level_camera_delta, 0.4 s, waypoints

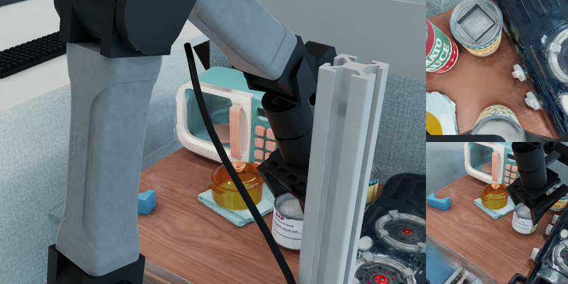R 120 462 626, 35 91 22, 52 1 -85, 63. Camera 511, 0 48 88, 100 0 0

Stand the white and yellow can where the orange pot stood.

R501505497500502501489
